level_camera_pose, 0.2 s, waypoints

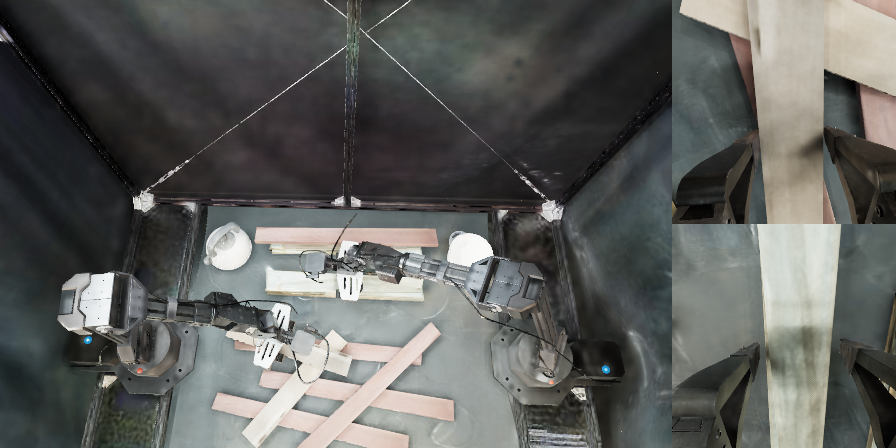R 13 1202 371, -25 97 0, 2 0 100, 62. L -126 1220 214, 27 96 -8, -31 0 -95, 50. Camera 1251, 0 91 41, 100 0 0
R503800343475597500502500600062 L468805304527596492469500405050

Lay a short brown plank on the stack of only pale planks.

R503799343474597501503500600063 L468805304527596492469500405037
